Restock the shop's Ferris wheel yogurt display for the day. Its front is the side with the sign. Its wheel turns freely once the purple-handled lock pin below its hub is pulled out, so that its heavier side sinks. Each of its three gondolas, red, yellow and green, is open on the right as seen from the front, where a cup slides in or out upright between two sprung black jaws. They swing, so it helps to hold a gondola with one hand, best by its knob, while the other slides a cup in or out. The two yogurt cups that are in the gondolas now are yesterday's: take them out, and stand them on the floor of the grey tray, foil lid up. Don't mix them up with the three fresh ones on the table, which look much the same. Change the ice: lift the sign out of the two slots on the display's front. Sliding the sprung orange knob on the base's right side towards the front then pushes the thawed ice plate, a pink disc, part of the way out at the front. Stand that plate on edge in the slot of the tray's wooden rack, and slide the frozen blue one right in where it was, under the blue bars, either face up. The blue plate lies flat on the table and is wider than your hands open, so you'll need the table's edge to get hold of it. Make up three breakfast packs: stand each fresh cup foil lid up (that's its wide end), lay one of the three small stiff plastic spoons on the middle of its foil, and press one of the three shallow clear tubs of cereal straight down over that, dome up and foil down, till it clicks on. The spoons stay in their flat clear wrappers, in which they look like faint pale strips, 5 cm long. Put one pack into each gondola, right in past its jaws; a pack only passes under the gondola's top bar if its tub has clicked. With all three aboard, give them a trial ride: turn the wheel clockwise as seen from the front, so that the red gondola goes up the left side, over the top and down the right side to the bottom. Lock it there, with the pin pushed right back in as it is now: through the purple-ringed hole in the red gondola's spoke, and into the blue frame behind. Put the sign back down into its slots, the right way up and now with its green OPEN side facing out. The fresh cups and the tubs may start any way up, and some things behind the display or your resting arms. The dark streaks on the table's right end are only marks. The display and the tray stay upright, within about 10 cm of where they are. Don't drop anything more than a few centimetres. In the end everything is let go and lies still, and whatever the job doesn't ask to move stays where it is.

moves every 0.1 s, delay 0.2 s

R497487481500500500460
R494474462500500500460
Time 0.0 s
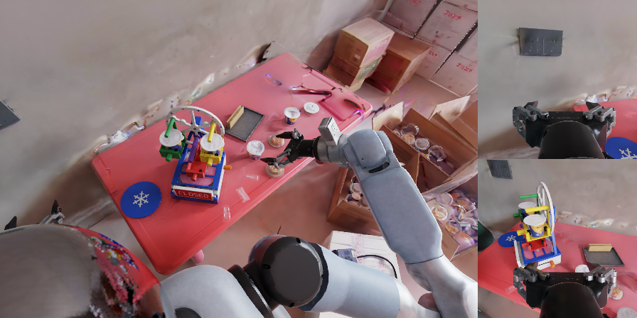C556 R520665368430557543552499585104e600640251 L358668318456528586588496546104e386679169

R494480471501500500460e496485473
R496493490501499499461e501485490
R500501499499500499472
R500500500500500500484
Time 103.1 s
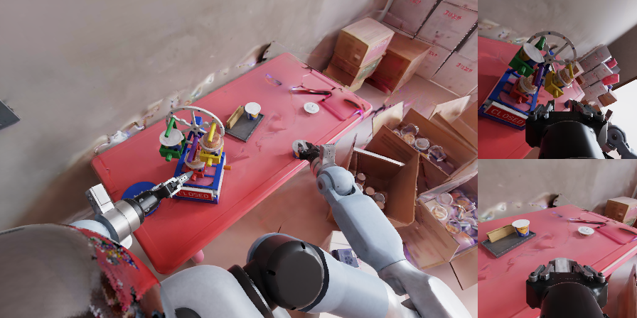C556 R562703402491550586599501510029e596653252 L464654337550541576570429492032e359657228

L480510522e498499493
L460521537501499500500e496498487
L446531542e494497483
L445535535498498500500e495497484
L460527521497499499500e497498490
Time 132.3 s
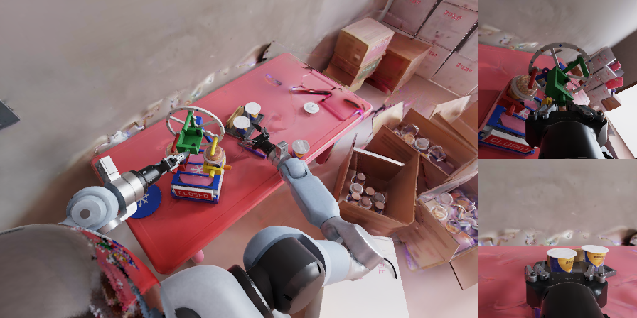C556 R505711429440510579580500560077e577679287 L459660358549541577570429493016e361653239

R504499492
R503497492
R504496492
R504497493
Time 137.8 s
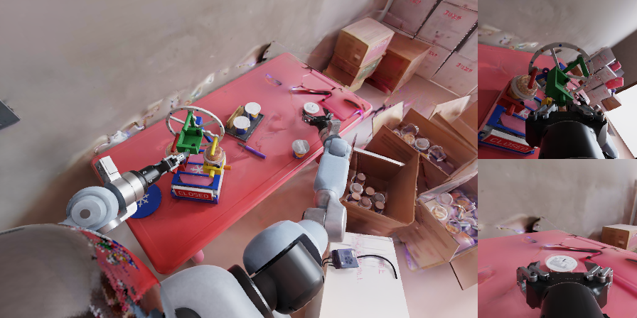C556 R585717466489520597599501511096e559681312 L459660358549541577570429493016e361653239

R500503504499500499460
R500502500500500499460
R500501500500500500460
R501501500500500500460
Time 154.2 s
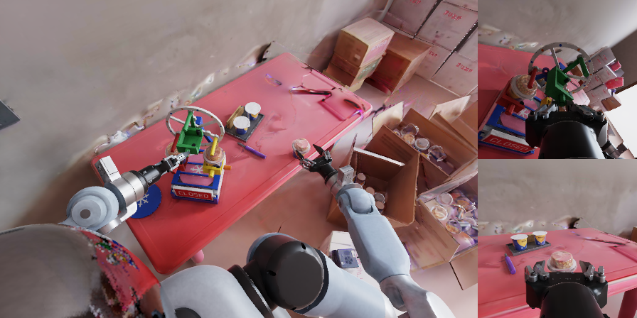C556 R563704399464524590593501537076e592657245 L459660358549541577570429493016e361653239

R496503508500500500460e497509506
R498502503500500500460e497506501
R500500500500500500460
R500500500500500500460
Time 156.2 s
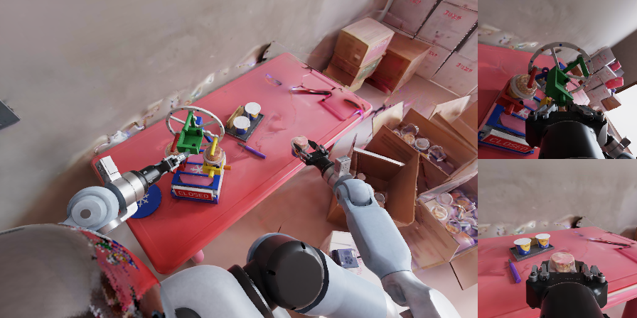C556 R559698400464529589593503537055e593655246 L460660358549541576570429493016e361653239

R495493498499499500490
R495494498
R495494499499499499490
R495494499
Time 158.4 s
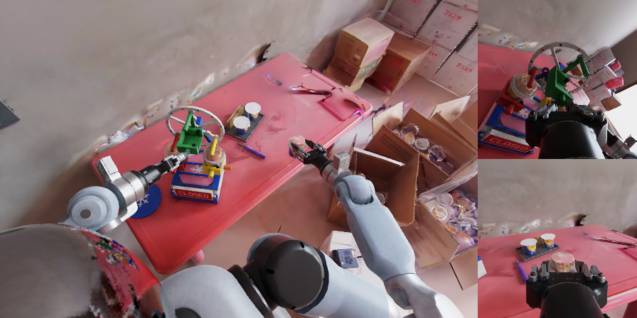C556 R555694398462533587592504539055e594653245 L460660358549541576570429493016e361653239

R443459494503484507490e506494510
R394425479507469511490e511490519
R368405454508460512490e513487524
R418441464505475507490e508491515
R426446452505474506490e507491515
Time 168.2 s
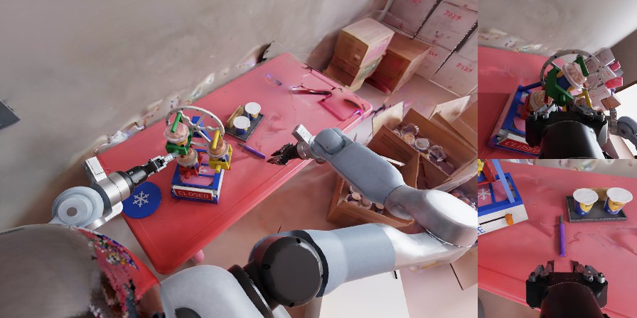C556 R530718393449579534556500583034e603629289 L449664360551541576570429492016e358652232

L499500500
L509489499
L513486499
L516486498
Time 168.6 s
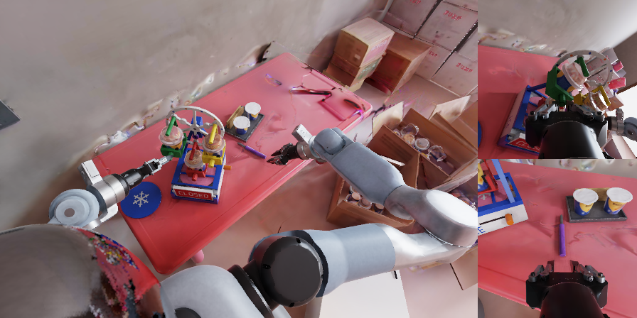C556 R530718393449579534556500583034e603629289 L445667360550542576570429493016e358652230

L518487498
L522489497
L525491497
L529496496
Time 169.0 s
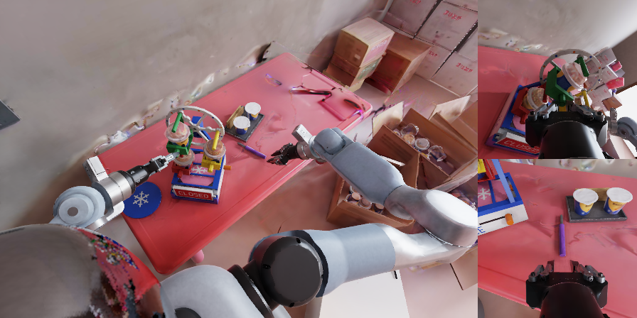C556 R530718393449579534556500583034e603629289 L452662359550542576570429493016e359652234

L531500496
L533507496
L533513496
L520510497
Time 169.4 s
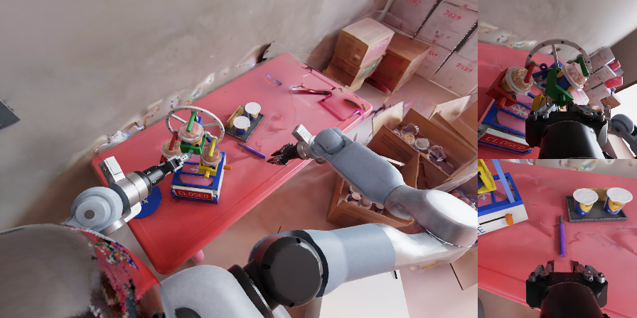C556 R530718393449579534556500583034e603629289 L464660358550541576570429493016e363654241

L516516498
L520523498
L518523498
L511527499
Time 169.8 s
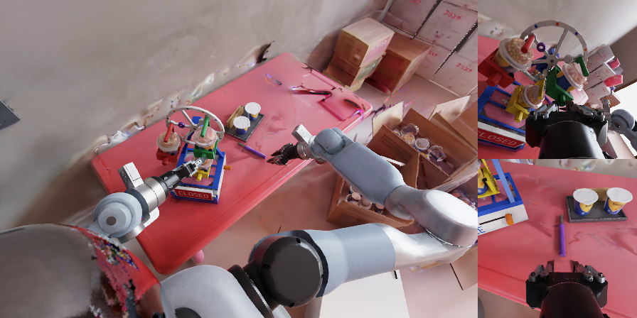C556 R530718393449579534556500583034e603629289 L473665357550541576570429492016e367657245

L508532499
L506532500
L498534501
L491536502
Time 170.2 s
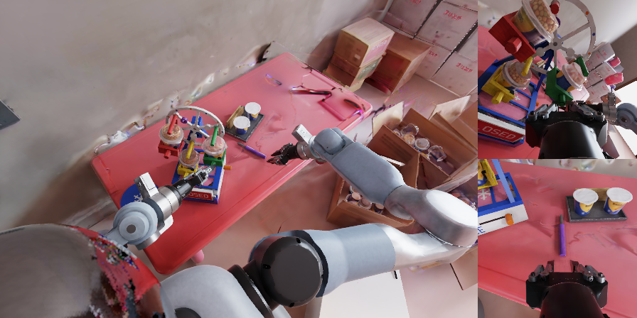C556 R530718393449579534556500583034e603629289 L479676356550541576570429492016e370662245

L489535502
L480533503
L473532504
L471529505
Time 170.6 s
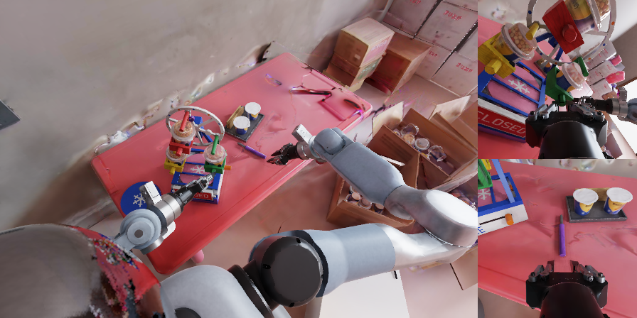C556 R530718393449579534556500583034e603629289 L477687356551540576569429491016e370666241

L465522506
L461516507
L464511507
L464502507
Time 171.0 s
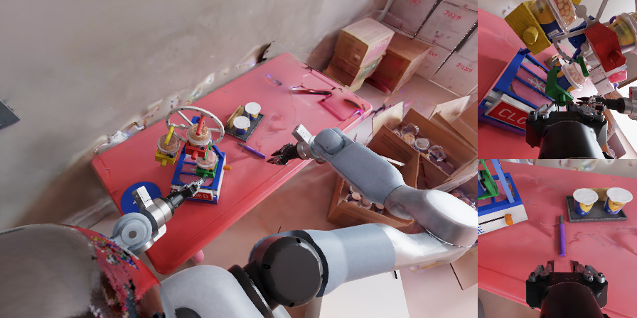C556 R530718393449579534556500583034e603629289 L468696357551541576570429492016e367665235

L462495507
L467493506
L472485506
L471479506
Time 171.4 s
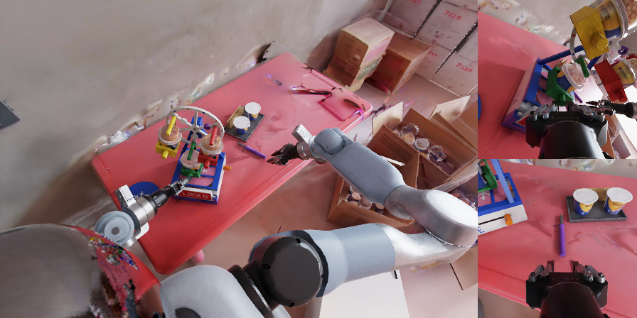C556 R530718393449579534556500583034e603629289 L454697359550542576570429493016e363662230

L473472505
L479469504
L486469503
L491469502
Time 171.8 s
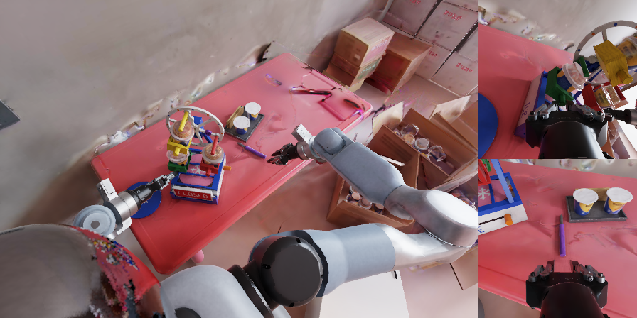C556 R530718393449579534556500583034e603629289 L444690360550542576570429493016e359657227

L497471502
L500472501
L503475500
L505476500
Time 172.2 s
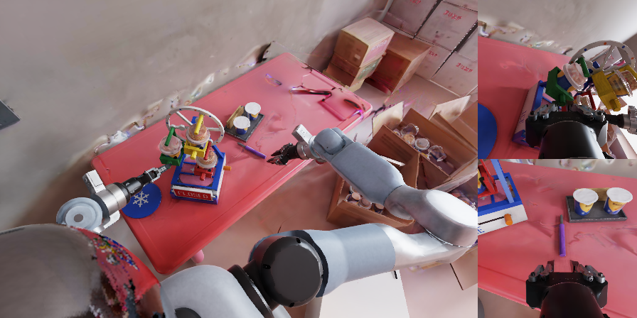C556 R530718393449579534556500583034e603629289 L441680360549542576570429494016e357652227

L507479500
L508481500
L506488500
L504494500
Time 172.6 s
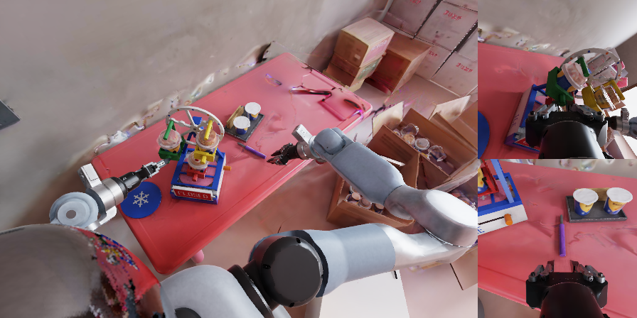C556 R530718393449579534556500583034e603629289 L442672360549542576570429494016e356650228

L501499501
hold
hold
hold
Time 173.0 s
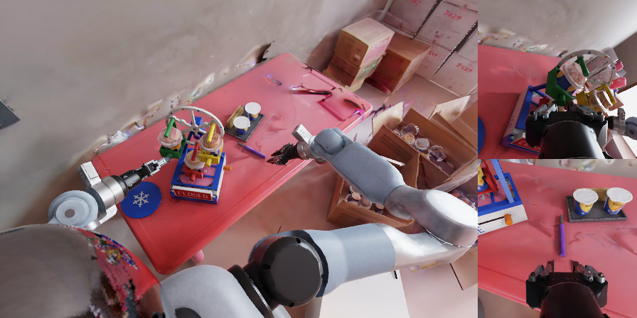C556 R530718393449579534556500583034e603629289 L443669360550541576570429493016e356649229

hold
hold
R496503504
R491506507
R489507508 L500500500
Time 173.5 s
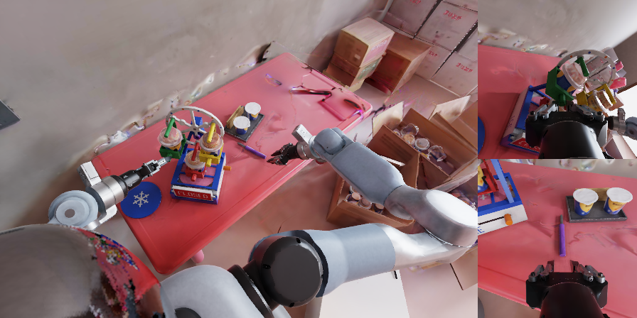C556 R530718393449579534556500583034e603629290 L443669360550541576570429493016e356649229

R489507508
R490507508
R491506506
R496503503500499500465e498493509
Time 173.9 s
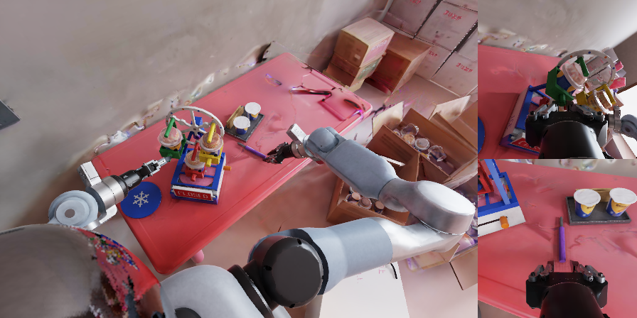C556 R526721396449579534556500583034e601628295 L444669360550541576570429493016e356649229

R499501501500499500465e499493505
R502501500500500500476
R501501500500501500486
R501501500500501500486
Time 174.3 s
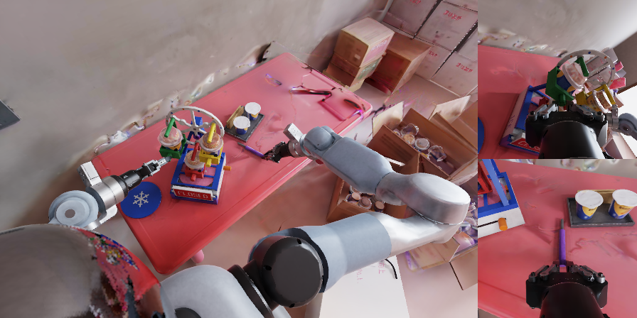C556 R524722398448579534555500584015e601627298 L444669360550541576570429493016e356649229

R501501499500500500486
R500495499
R500489499
R499484500
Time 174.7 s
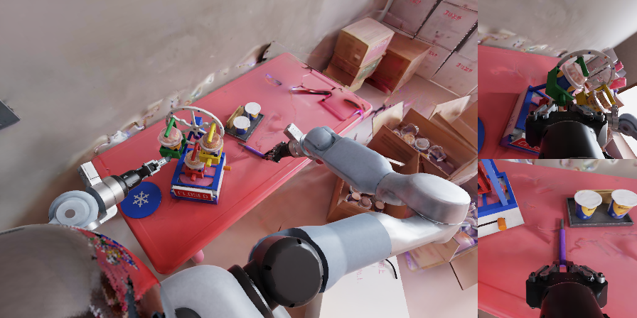C556 R524722398448579534555500583015e601627298 L444669360550541576570429493016e356649229

R499486499
R497489494498499504490
R495492489497498507490e502496495
R497492489497498508490e502496495
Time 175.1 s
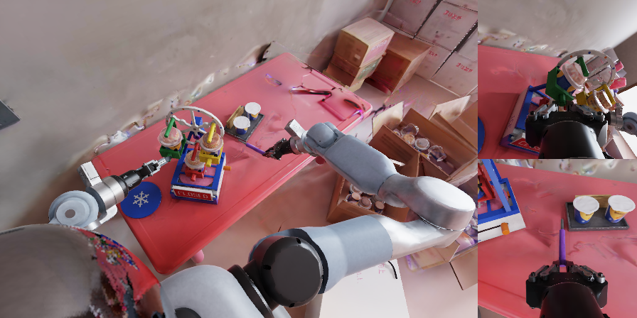C556 R524716397447578533555501584015e601627296 L444669360550541576570429493016e356649229

R499493488496498508490
R500496494498499505490
R500496494498499505490
R497493489497498508490
